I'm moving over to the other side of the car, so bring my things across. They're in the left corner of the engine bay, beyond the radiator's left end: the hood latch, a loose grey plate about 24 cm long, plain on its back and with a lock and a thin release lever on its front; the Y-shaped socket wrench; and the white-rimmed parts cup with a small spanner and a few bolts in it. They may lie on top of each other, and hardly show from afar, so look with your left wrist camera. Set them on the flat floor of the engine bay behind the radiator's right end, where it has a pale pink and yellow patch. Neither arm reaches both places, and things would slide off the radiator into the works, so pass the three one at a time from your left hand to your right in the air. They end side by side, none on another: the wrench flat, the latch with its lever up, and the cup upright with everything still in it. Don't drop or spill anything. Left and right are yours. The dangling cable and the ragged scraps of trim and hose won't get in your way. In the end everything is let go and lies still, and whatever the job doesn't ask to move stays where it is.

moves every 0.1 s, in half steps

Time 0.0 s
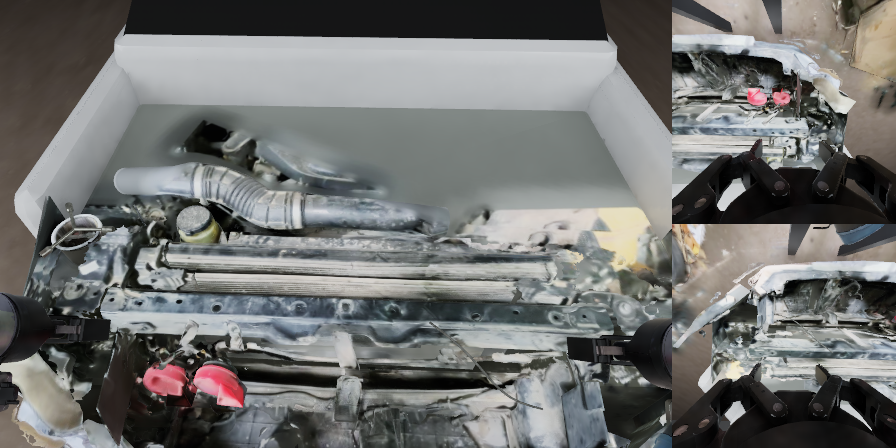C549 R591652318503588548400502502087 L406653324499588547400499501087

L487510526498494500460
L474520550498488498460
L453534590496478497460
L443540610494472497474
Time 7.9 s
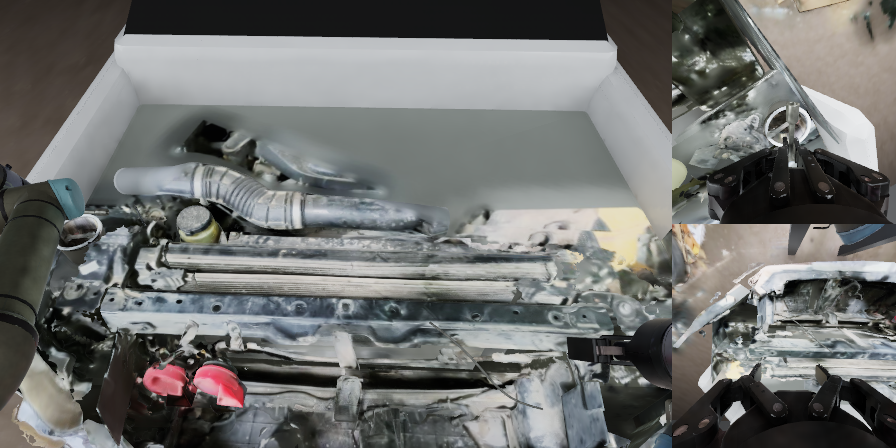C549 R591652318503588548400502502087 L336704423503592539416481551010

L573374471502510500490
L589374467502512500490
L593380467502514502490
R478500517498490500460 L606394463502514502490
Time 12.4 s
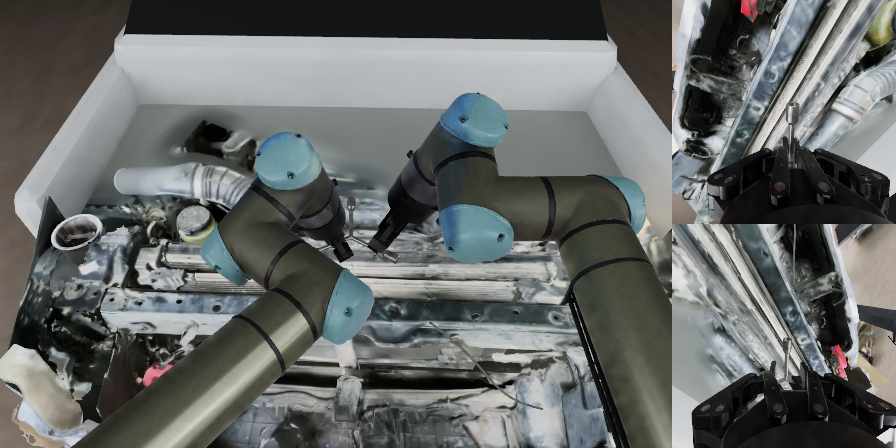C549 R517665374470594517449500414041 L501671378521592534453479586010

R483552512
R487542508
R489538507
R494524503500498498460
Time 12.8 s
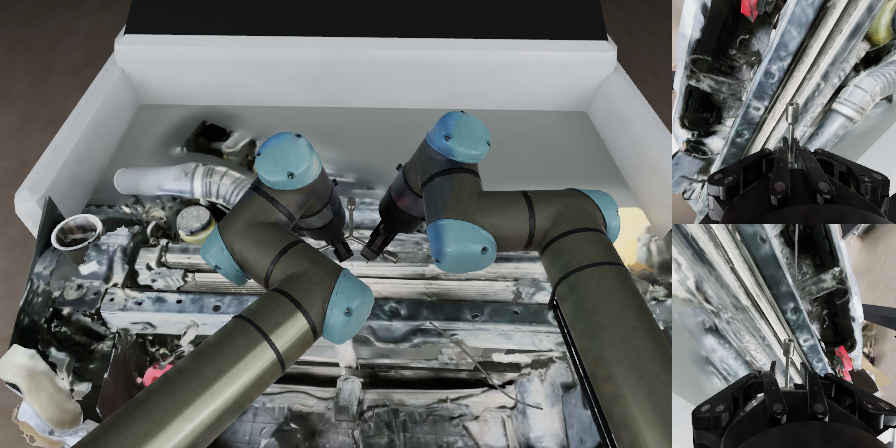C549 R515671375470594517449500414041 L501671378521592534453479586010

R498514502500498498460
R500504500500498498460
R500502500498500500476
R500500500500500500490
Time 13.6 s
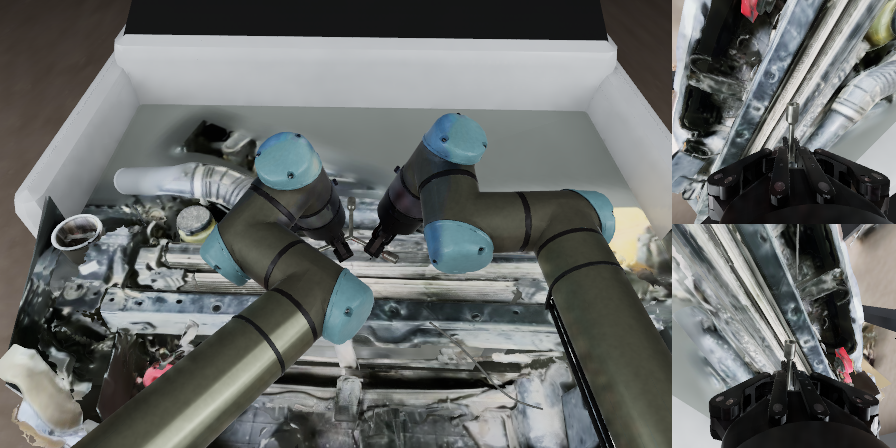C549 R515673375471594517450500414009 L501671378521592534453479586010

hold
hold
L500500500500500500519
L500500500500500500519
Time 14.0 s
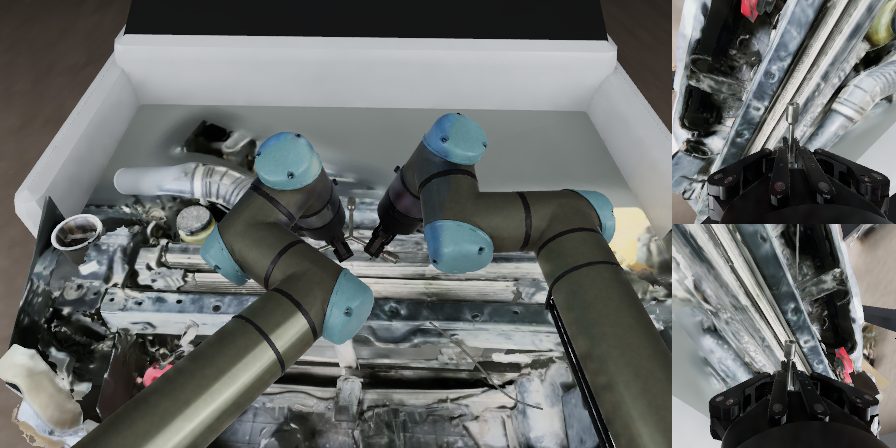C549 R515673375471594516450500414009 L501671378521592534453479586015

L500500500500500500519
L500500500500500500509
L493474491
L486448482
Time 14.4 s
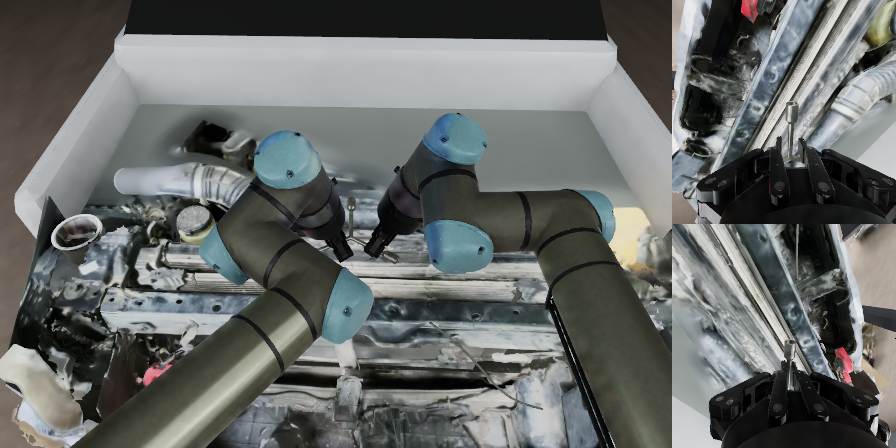C549 R515673375471594516450500414009 L500669377521592534453479586029

L456430483500500500507
L431434492498500498507
R529502509500504500490 L389460516496498498507
R560502517500510500490 L369484532496498497500
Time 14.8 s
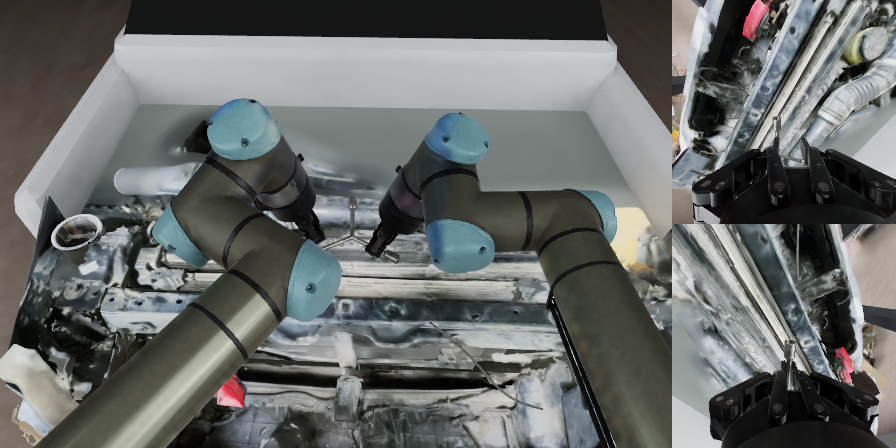C549 R517673376471594517449500414009 L486659377522592533452481586036

R608504527500516500490 L354504544496496497500
R631502530500520500490 L354504544495498495500
R647504534500522500490 L354504544495498495500
R647504534500522500490 L354506546496498497500
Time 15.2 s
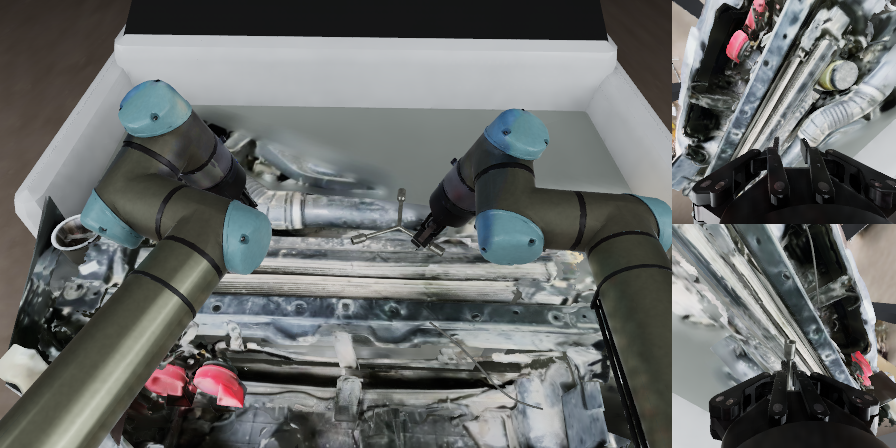C549 R540674382473594520438500421009 L460659385524592531451484586036

R647504534500522500490 L356506546496498497500
R649504536500522500490 L356506546494498497500
R647504536500522500490 L354506546493498495500
R649504536500522500490 L354506546493498495500
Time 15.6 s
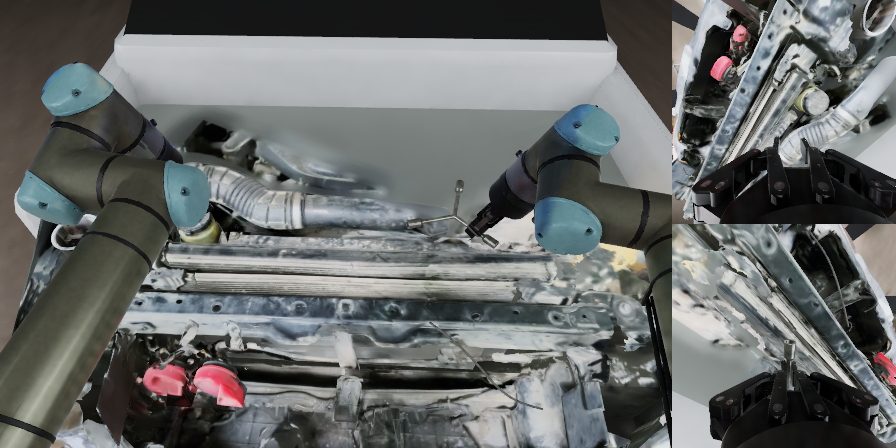C549 R564674388476594524429500429009 L437659393526592528449488585036

R647504536500522500490 L354506546495498495500
R649504534500522500490 L356504546496498497500
R647504534500522500490 L356506546496496497500
R647504534500522500490 L356506546496496497500
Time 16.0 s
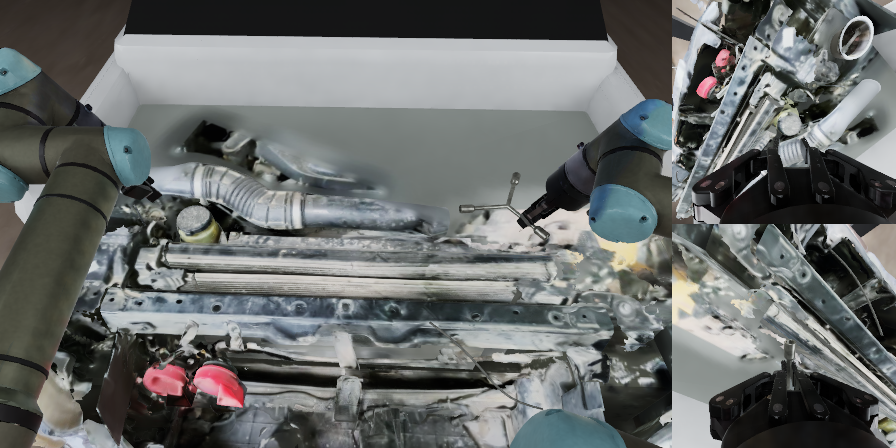C549 R594675395480594527419500441009 L407660402528592526447492585036

R647504536498522500490 L354508546495498495500
R649506536498522500490 L354506546495498495500
R649506536498522500490 L354514544495500495500
R649506534500522500490 L356522544496500497500
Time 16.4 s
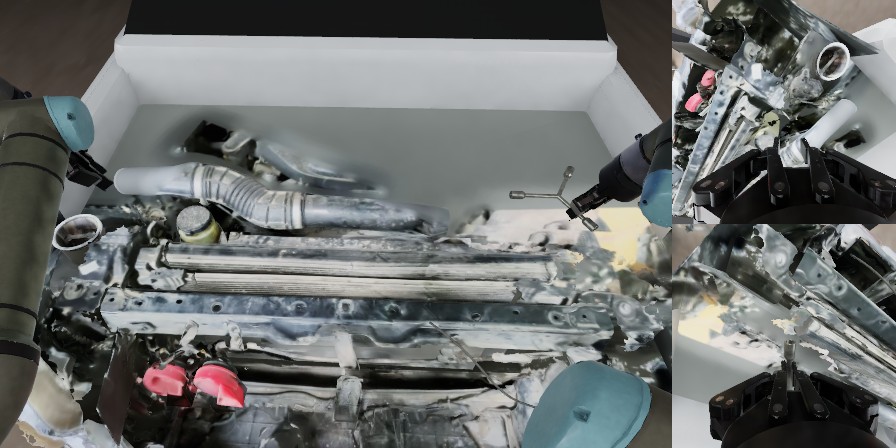C549 R621675402484594529412500453009 L381661410531592524446496584036

R647506534500522500490 L366542539
R649508534500524500490 L375556533500504498500
R646520539500524500490 L394576523502506500500
R644530541500524500490 L407584517504508500500
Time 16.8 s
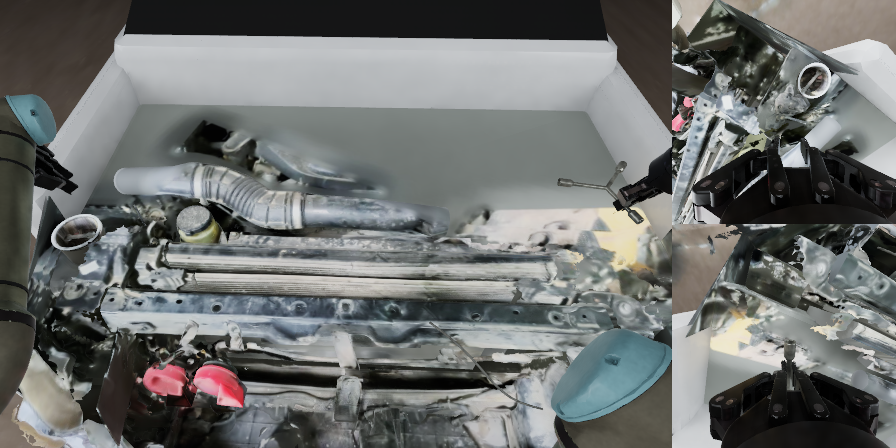C549 R647677409489594532406500466009 L359671416532592524449496586036

R630550543500524500490 L427598509504510502500
R622562544498524500490 L434606506506512501500
R602580544498522500490 L444612503506512503500
R590586543500520500490 L448614500508512503500
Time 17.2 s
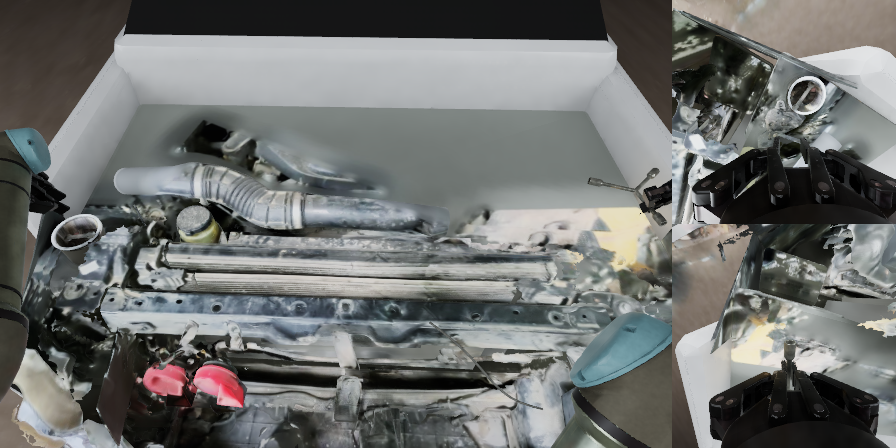C549 R668689417493594533402500480009 L348689417532591526455491589036

R571600540500520500490 L451616498508512503500
R563604541500518500490 L453616498508514503500
R551612540500518500490 L462596499506510503500
R547614541500516500490 L470578500504508502500
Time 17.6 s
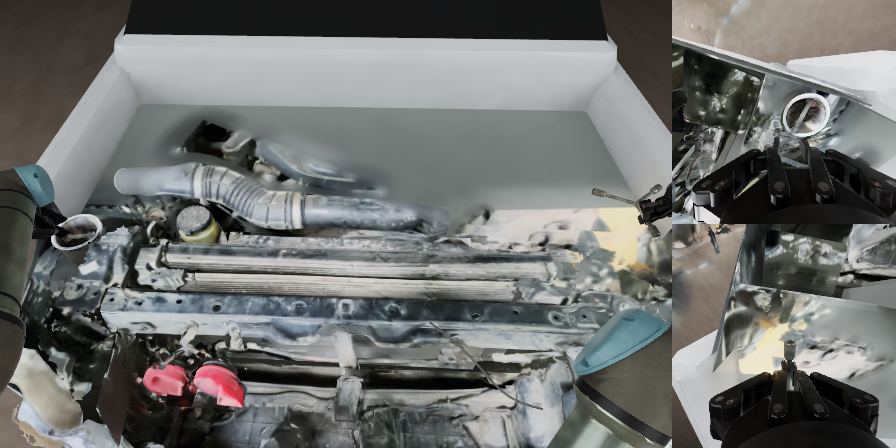C549 R679708425497594534400500491009 L340707417532591528462485591036

R543616539500518500490 L484544498
R541618539498516500490 L492522499
R532596532500514500490 L500506498
R525576527500510500490
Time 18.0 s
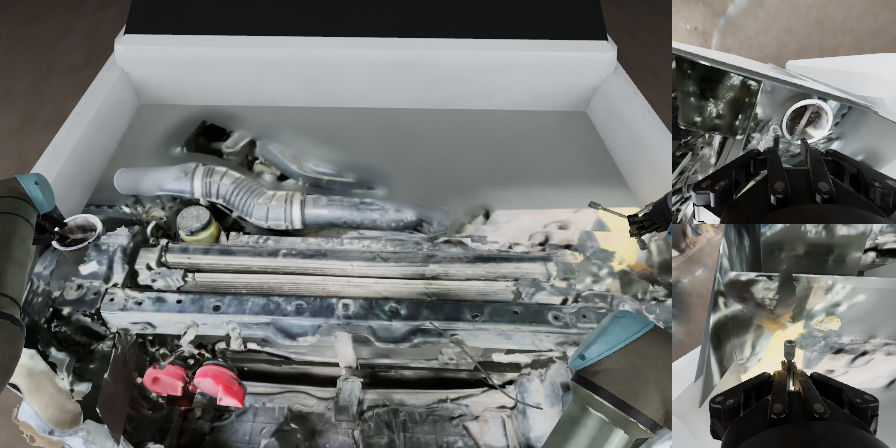C549 R685726431500594533400500500009 L339711417532590528463485592036

R512538515 L500504498
R505518507 L500504498
R498502500
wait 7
R500516500 L506520503500494500500
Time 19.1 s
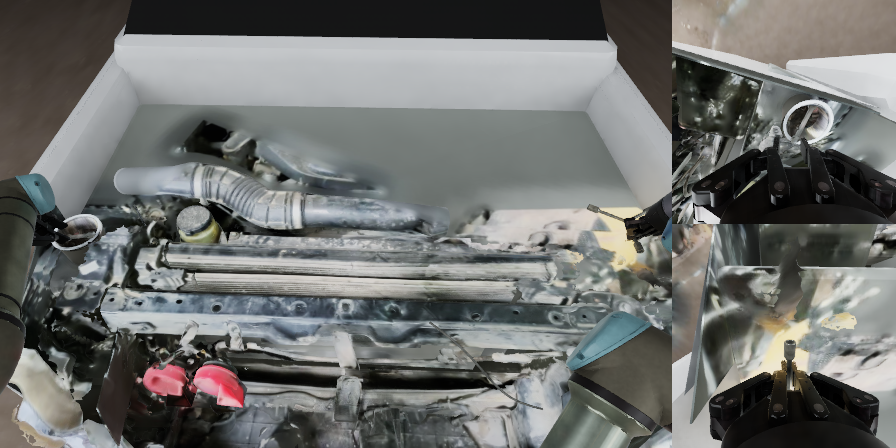C549 R687731433500594533400500502009 L339712417532590528463485592036

R502534500 L511538509500486500500
R502548500 L518554512500478500500
R500554500 L518550514500478502500
R500544498 L515544510500484502500
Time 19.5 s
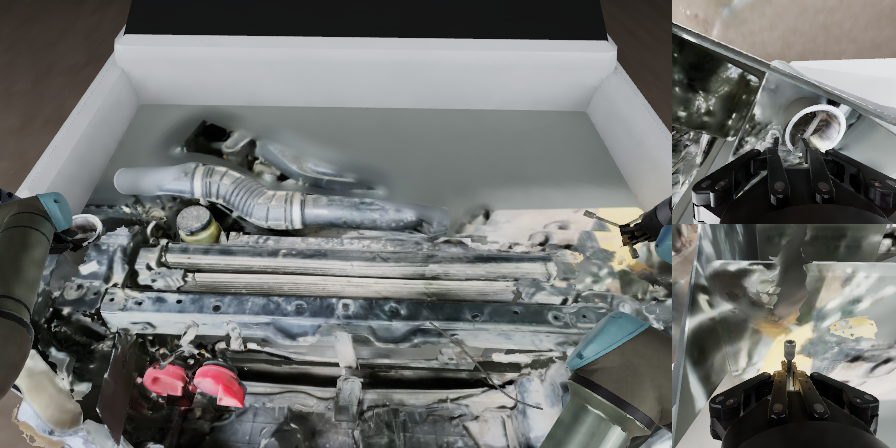C549 R687738433501594534400500502009 L341722419529591531452486587036

R500534498 L509532507502490500500
R500524500 L502524504
R502524500 L502526502
R500518500 L500528502
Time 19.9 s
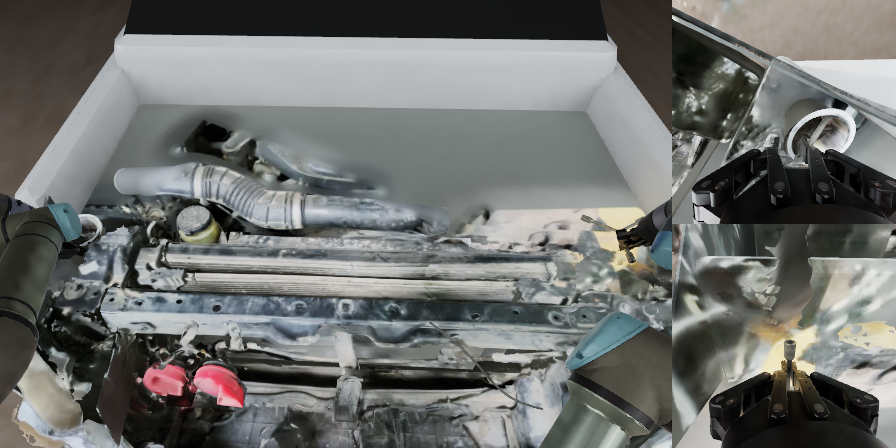C549 R687742433501594534400500502009 L342727420528590533449485585036

R500510500 L500528502
R500506498500500500532 L500516502500500502464
R500506498500500500532 L500506500500500502464
R500504498500500500532 L500500500500500500465
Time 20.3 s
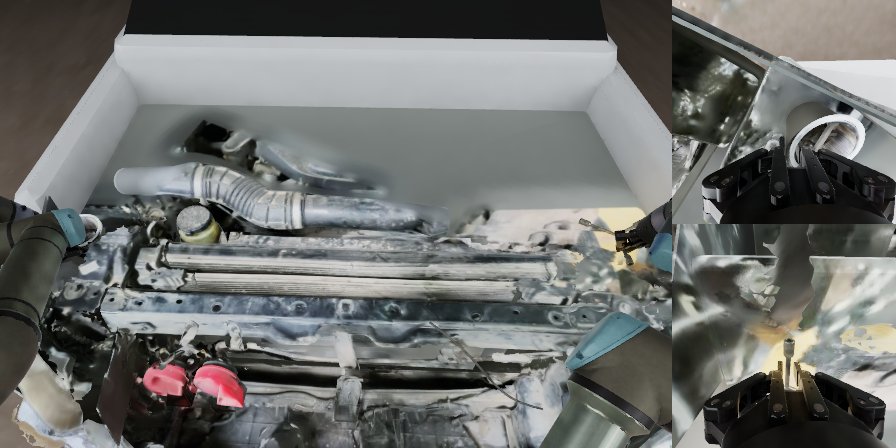C549 R687743433501594534400500502027 L342730419528590532450485585015

R502500500500500500521 L500494502500500500480
R502500500500500500509 L500494502500500500490
L500496502500500500490
L500496502500500500490
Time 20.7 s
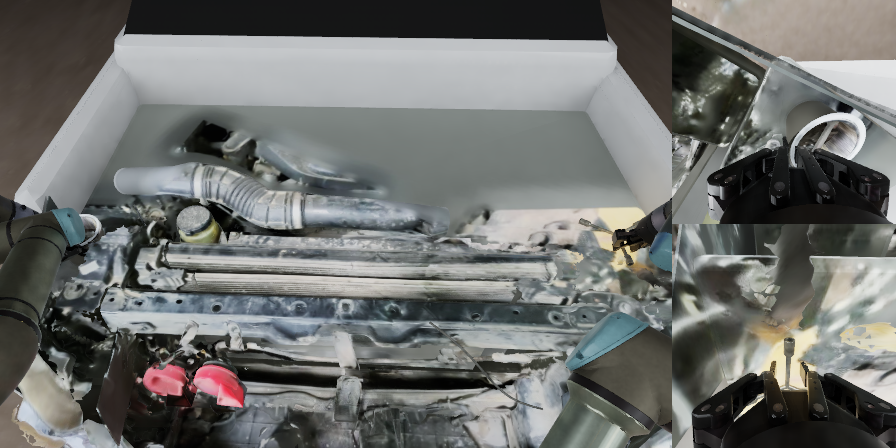C549 R687742433501594534400500502041 L342730420528590532449485585010

hold
hold
hold
hold
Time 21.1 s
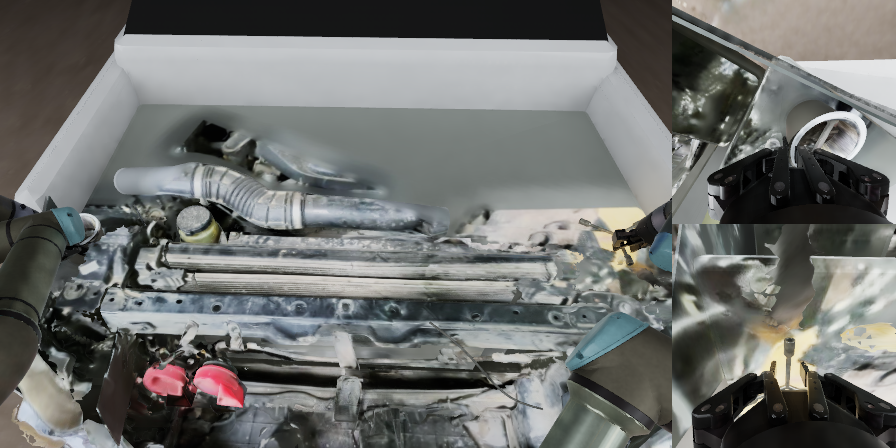C549 R687743433501594534400500502041 L342730420528590532449485585010

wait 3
R499472492 L502478500
R498444484 L502454500
R493416475498498500490 L504430502
R489406473500496500490 L506424503
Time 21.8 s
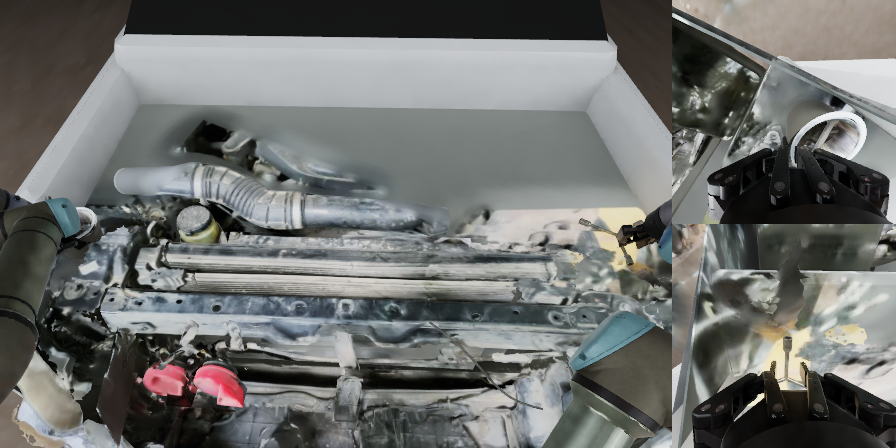C549 R686734430500594533400500502036 L343722420528590532449486585010

R474390465500492500491 L519410508
R461378458500488502500 L530398512
R448370454498484502500 L544382515
R446370452498484502500 L550380514
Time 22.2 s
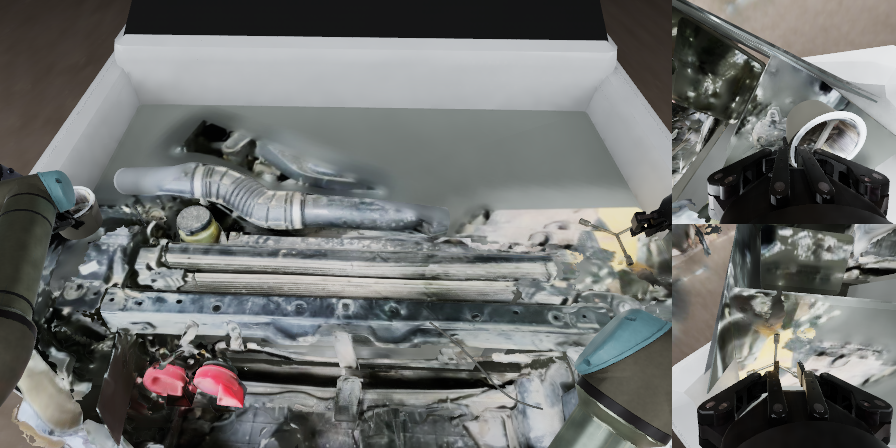C549 R679713422497595532400498494032 L348704422528590532449486585010

R444370452500484502500 L559380501
R444370452500484502500 L563384490502502500490
R438374453500482502500 L569390473502504500490
R432378454500480502500 L572392465500506500490
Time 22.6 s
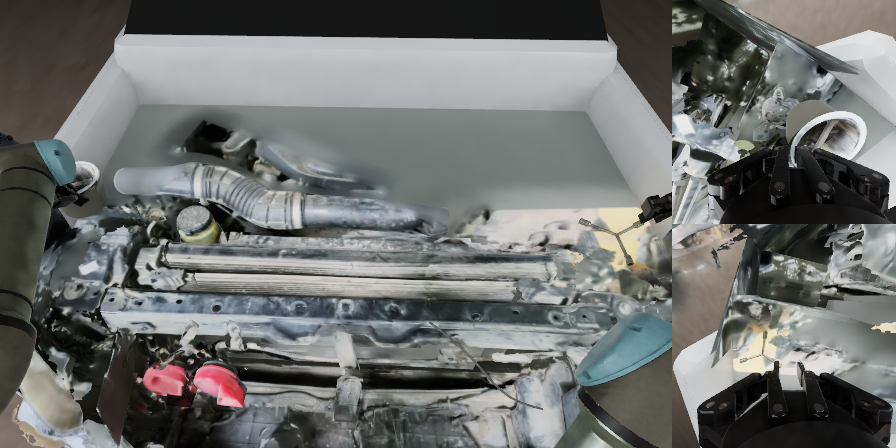C549 R669691414492595531401497483032 L360684420529590532451485586010

R416386458500478502500 L579400454500508500490
R403396461498478502500 L583408450500508500490
R387412463498478502500 L592424448502508500490
R377424467498476502500 L601436451500508500490
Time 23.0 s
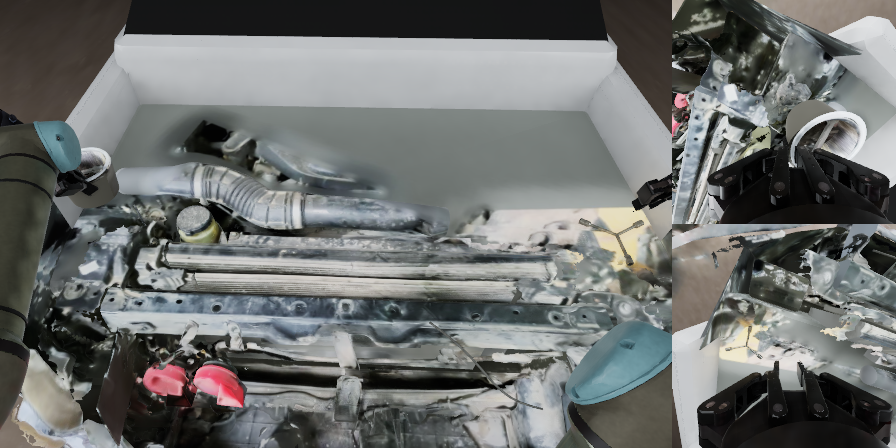C549 R655675407487595529404496472032 L373669412530590531454485588010

R366444472500474504500 L613458452500510500490
R360454479498474504500 L619470455500512500490
R357468481498476504500 L624490457500512500490
R355472483498476502500 L624496461500510502490
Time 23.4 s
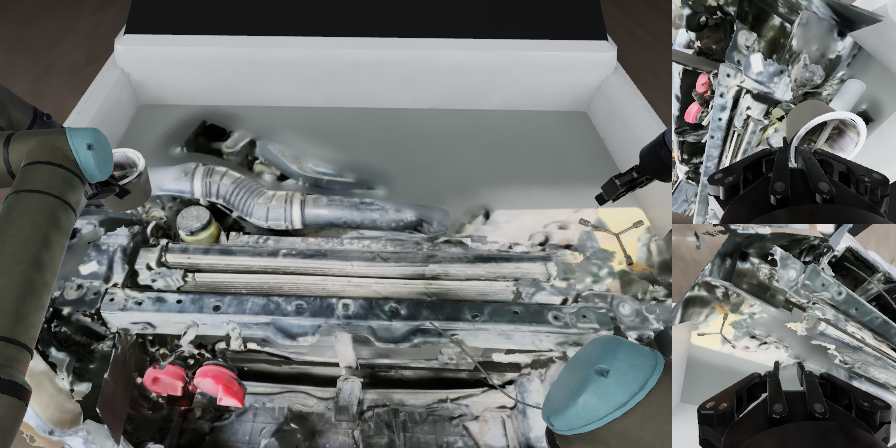C549 R627666403480594526411493456032 L397664403532590528461485591010

R355476481500474502500 L624502461500510500490
R355476483500474502500 L626502460500510500490
R355476483498474504500 L624504461500512500490
R355478483498476504500 L626504460500512500490
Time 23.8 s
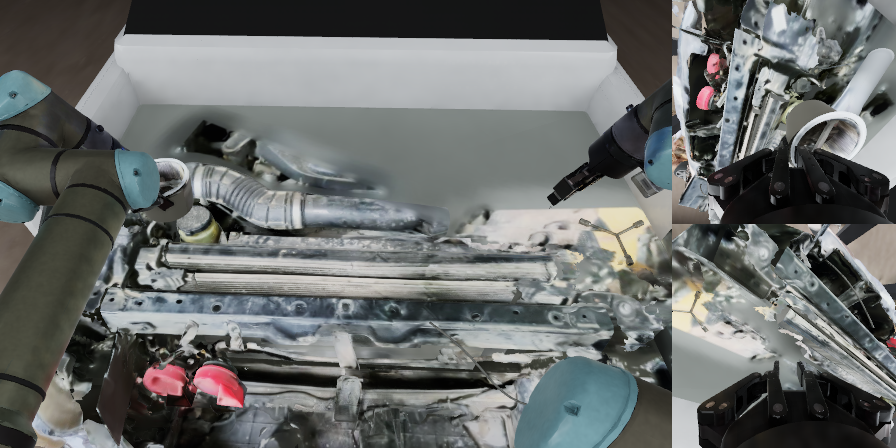C549 R605663400475594522418491444032 L417664397534591526467486593010

R355476483498476504500 L624504461502512500490
R355476481500476502500 L626502460500510500490
R355476483498474502500 L624502461500510500490
R355476481498474502500 L624502461500510500490
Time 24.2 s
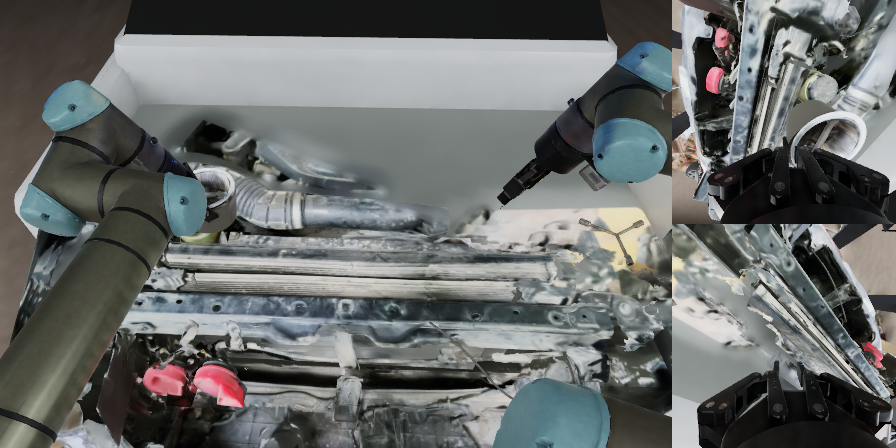C549 R576659397469594516429489430032 L443665389536591523474486596010

R355476483498474504500 L624504459502510500490
R355478483500476504500 L626504458500510500490
R355474483500476504500 L624504461500512500490
R357474481500476502500 L624504461500512500490
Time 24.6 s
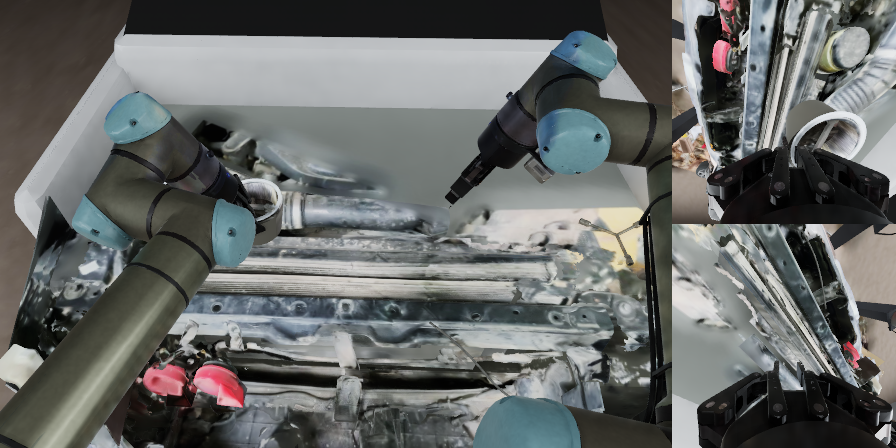C549 R553656394465593511439487422032 L463666383537591521480485597010

R357476483498474502500 L624504461500512500490
R359480483498474502500 L624504461500510500490
R383482486498480504500 L624504461500510500490
R410484489500486502500 L624506461500510500490
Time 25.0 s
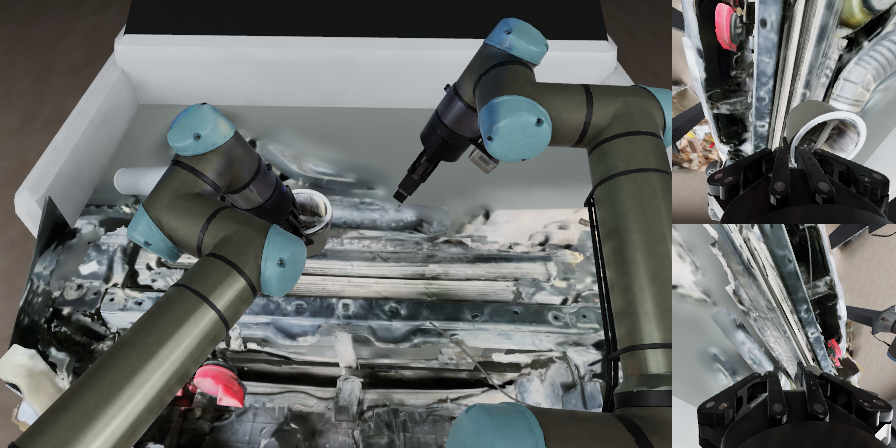C549 R528652392463593505452485413032 L486666376538590519487485598010

R455492493500492502500 L624508461500510500490
R479494496 L624508463500510500490
L603504469500510500490
L582502476500508500490
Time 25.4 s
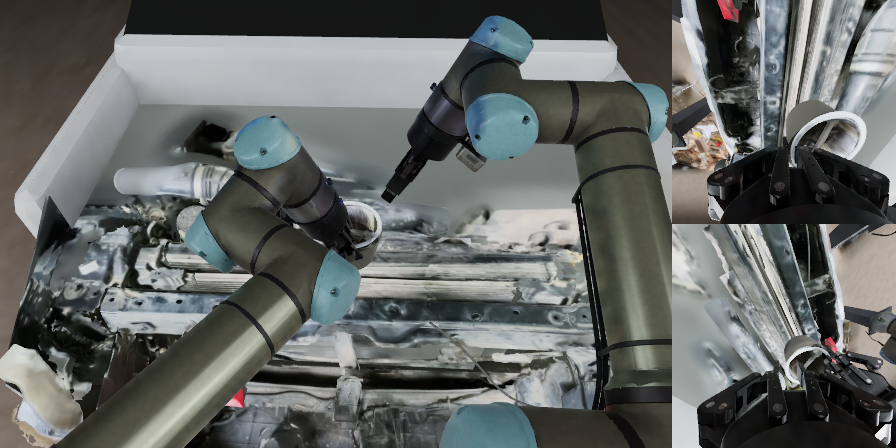C549 R523652391462592503456485412032 L508668369539591516493485599010

L541500489
L518502496
hold
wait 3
R484518504
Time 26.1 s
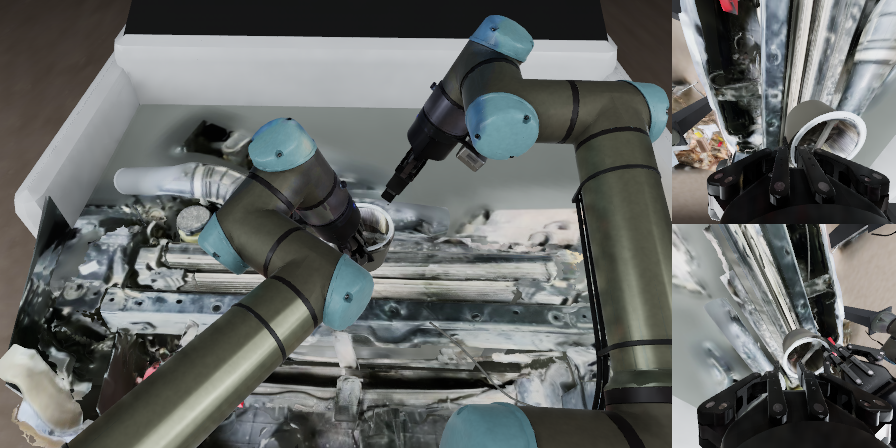C549 R523652391462592503456485412032 L513668368540590516495485599010

R471538508498500498500
R457556511
R455560512498500496500
R467560508
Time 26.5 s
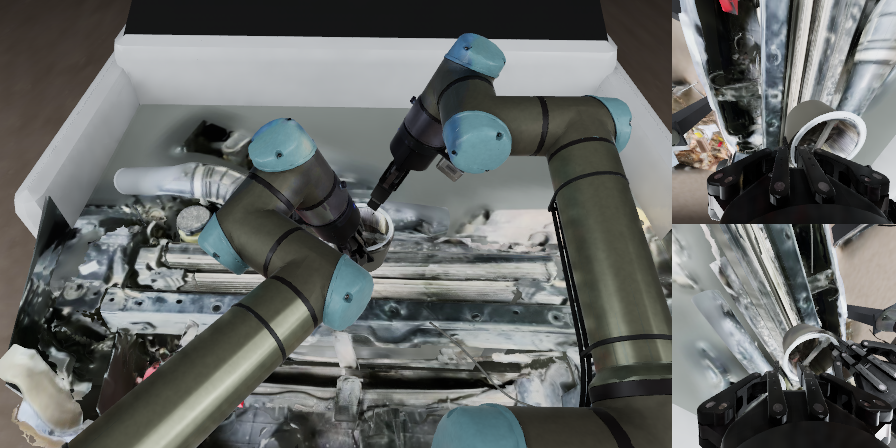C549 R516660393463593503455485412032 L513668368540590516495485599010

R478556505
R492548501
R496538498
R498522498500500500468
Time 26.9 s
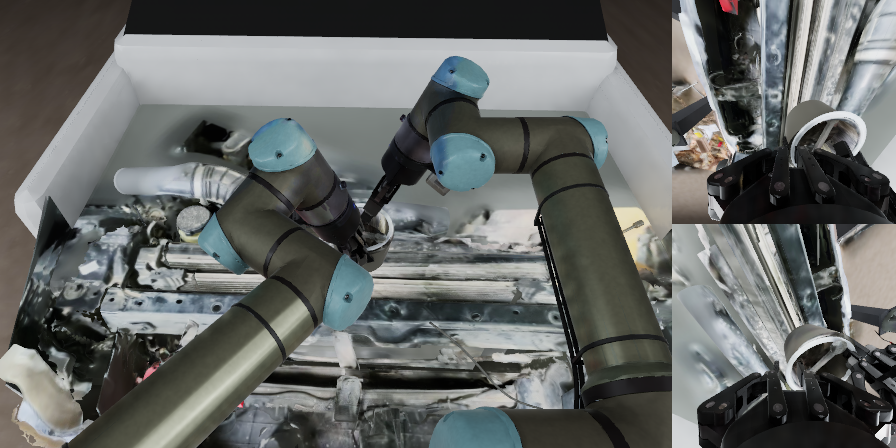C549 R514668393463593502455484412031 L513668368540590516495485599010

R498510498500500500468
R498500500500500500470
R498500500500500500485
R500500500500500500489
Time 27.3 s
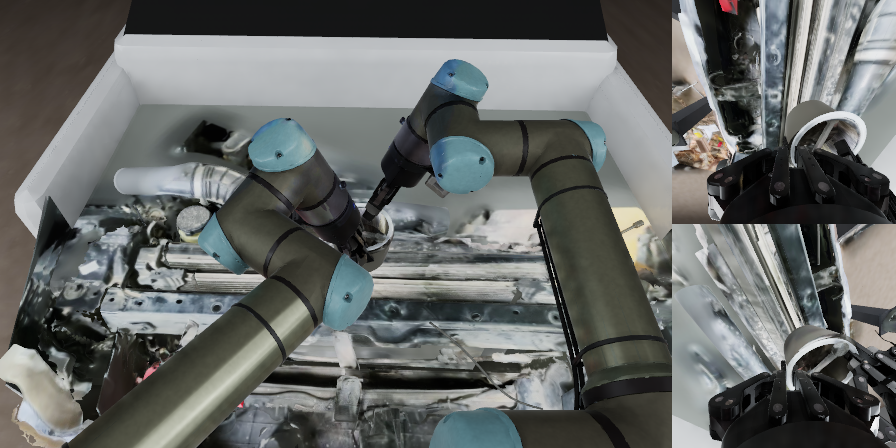C549 R514669393463593502455484412011 L513668368540590516495485599010

R500502500500500500489
R500502500500500500489 L500498498500500500526
L500498498500500500526
L500498500500500500526
